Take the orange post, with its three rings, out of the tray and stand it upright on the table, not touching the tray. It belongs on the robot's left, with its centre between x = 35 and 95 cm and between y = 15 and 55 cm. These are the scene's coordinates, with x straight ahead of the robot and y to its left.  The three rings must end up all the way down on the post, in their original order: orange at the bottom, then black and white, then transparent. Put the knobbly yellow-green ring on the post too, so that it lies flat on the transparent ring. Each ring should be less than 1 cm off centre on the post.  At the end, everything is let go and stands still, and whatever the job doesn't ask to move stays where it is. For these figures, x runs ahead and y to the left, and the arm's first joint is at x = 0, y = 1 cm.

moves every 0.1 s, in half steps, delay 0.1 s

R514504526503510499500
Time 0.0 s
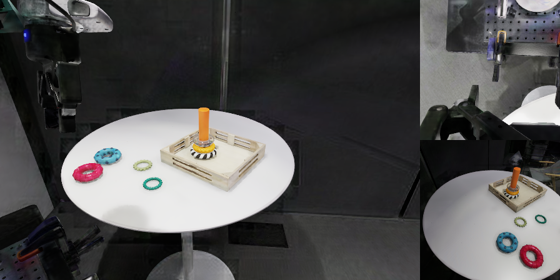C528 R435551342500594465429525566088e356463280

R528510553503520497500
R533512567506524496500
R540512583505530498500
R544512590505534498500
R549510594505536498500
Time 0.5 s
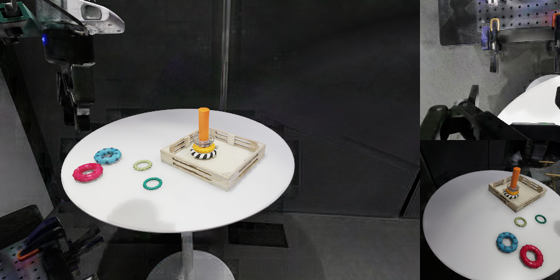C528 R439553350500595468436525573088e361459285

R539506574503528499500
R541508574503528499500
R541508581503532497500
R546508591505534498500
R536506572504528499500
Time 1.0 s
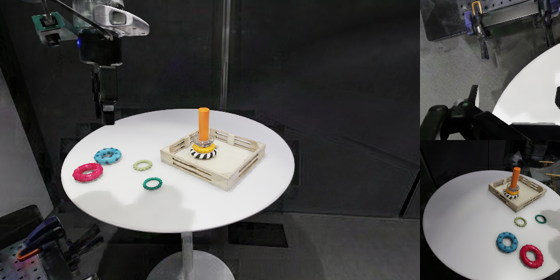C528 R446556363498596472450524584088e372455296

R539508574504528499500
R542508579505530498500
R547508589506534496500
R536506572505528498500
R539508576504528499500
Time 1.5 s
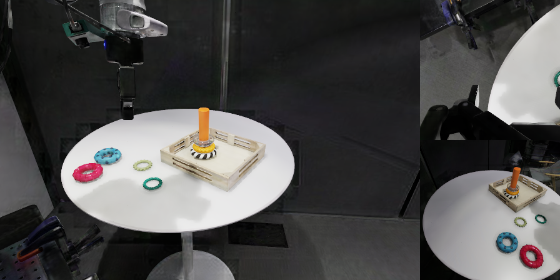C528 R453558376496597476465522591088e381454306

R541510581505530498500
R546510591508534496500
R536508572504528499500
R537510575504528499500
R541510581507530498500
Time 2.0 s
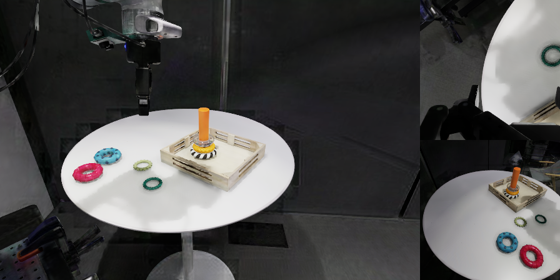C528 R459560388495598479480519596088e391454314

R547510594508534496500
R537506575506528500500
R538508577506528500500
R541510581507530498500
R546510591507534498500
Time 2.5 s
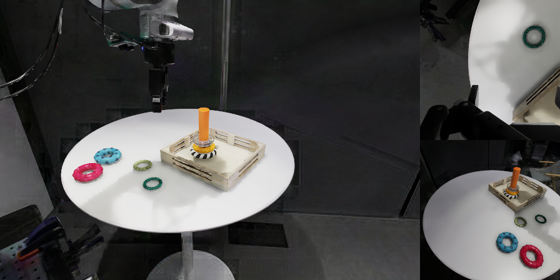C528 R466562401495599484496516599088e399457322

R535508574504526499500
R535510579504528499500
R538510584507530498500
R544510595508534496500
R534508576505526498500
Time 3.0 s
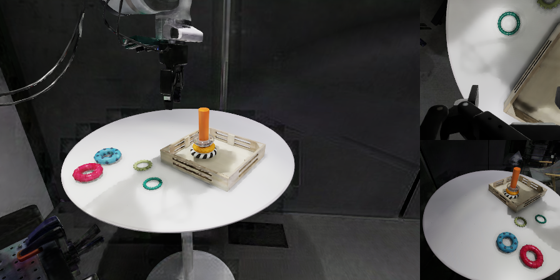C528 R473564413495599489514512598088e408461329

R535510579505526498500
R540512583505528498500
R548514592506532496500
R539510574503526497500
R543514575504526495500
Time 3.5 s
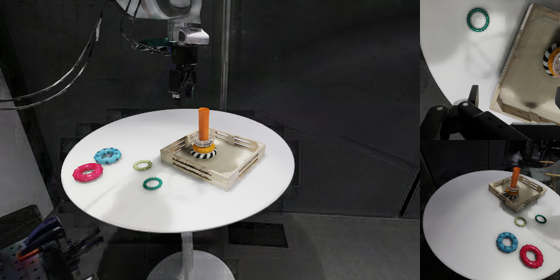C528 R479567427496600494530507595088e415467336

R546516578504528495500
R554518587505532493500
R545514569502526494500
R546518572502524494500
R549520577502524494500
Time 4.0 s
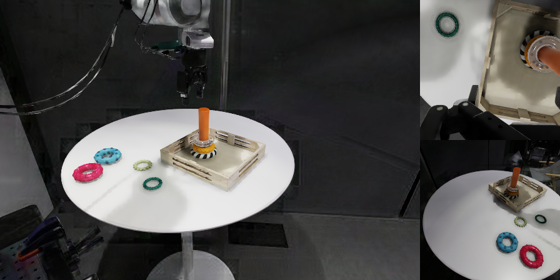C528 R485570439497600498544503590088e421474344

R552520580502524494500
R545516569500520494500
R540516561499514496500
R535512551497508497500
R531508543496506499500
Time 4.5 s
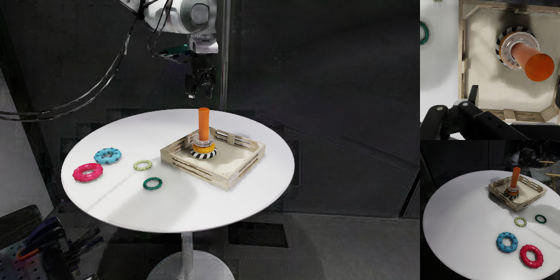C528 R491574451499600502553499585088e425483352

R528506535494506500500
R523506530494504500500
R521504525494504498500
R520504522496504499500
R517502519496504499500
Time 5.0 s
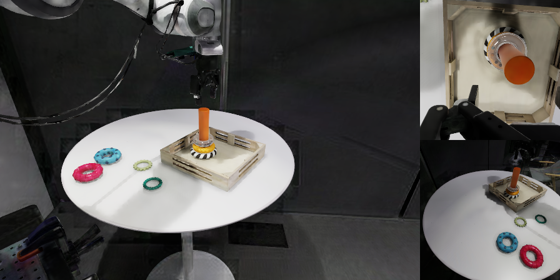C528 R495576457499600502554499584088e428491357

R515502518494504498500
R514500516494504498500
R511500510494504498500
R509498505494504498500
R508496501494504500500
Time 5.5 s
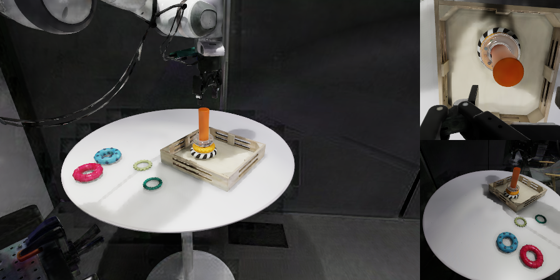C528 R496577461500600502554499584088e430496360

R507494498496504501500
R505494498
R503496497
R503496497
hold
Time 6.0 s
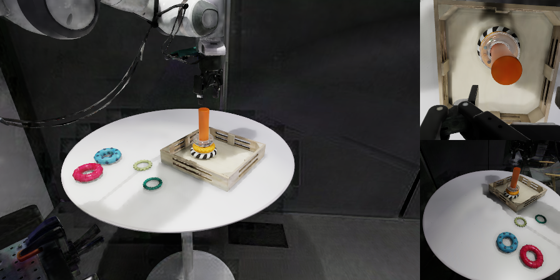C528 R497577461499600501555500584088e430498361

hold
hold
hold
hold
hold
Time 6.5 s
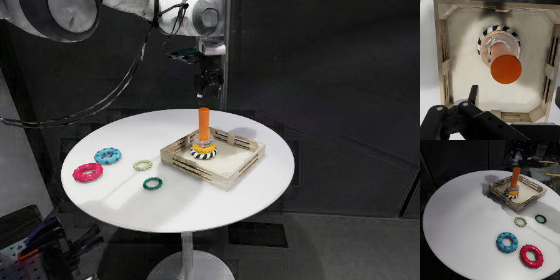C528 R497577461499600500556500583088e430499361

hold
R485522499
R475538499
R468550501
R472544501
R481540500
R491532497
R495530496
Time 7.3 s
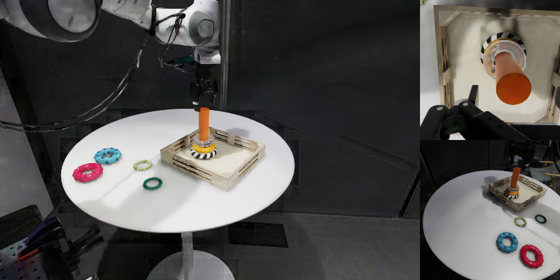C528 R493584461499600499555502583088e429499362

R497526497
R499526497
R499524497
R499524497
R498524499
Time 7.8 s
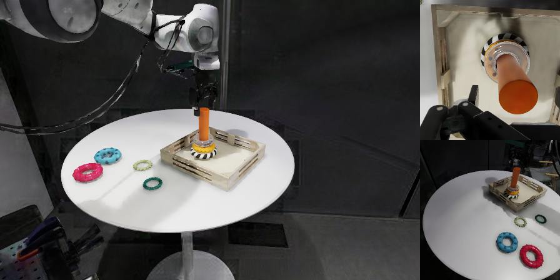C528 R493588461498600499555502583088e429499362

R500520500
R500514500
R500508500
R500504500
hold
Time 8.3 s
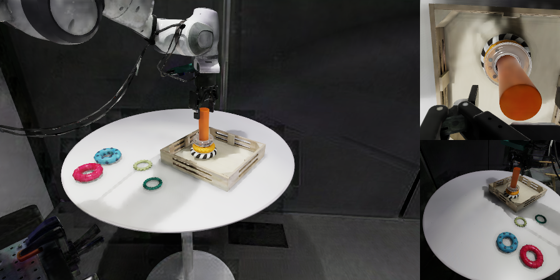C528 R493590461498600499555502583088e430500362

hold
R499504497
R498500495
R496496494
R496492494
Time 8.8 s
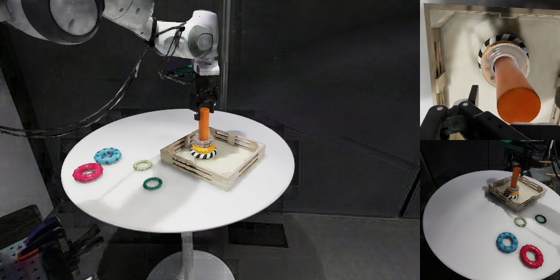C528 R493592461499600500555500583088e430500362

R498492495
R499494496
R499498497
R501500498
hold
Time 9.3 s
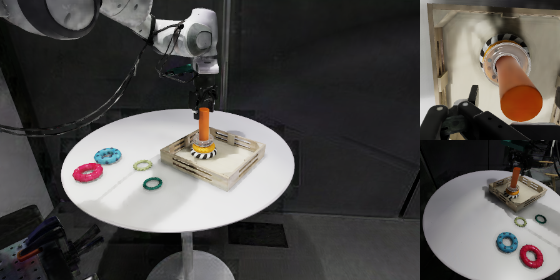C528 R492591461500600500555500583088e429498362

hold
hold
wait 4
R499502502500500500460
R499502502500500500460
R499502502500500500460
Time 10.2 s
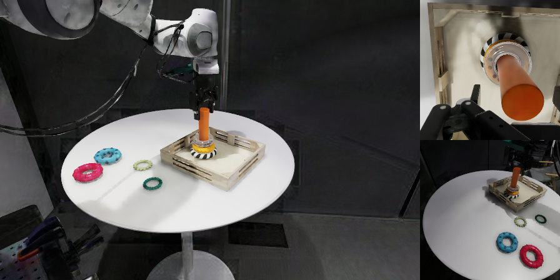C528 R493591460500600500556500583078e429498361

R499502502500500500460
R499502502500500500460
R499502502500500500460
R499502502500500500460
R499502502500500500461
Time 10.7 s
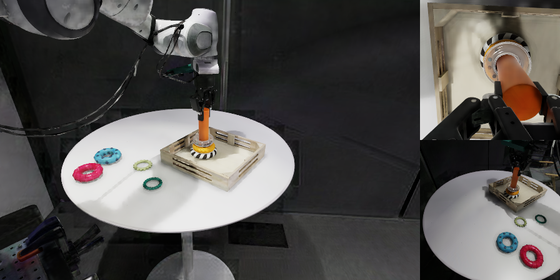C528 R493591460500600500556500583039e429498361

R499502502500500500461
R499502502500500500461
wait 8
R502460501
R505418498
R499374497
R489338494
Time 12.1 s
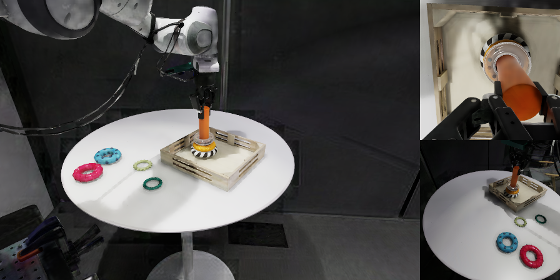C528 R493588461500600500556500583039e429498361

R456356497
R429390502
R406428507
R420462499
R417478495
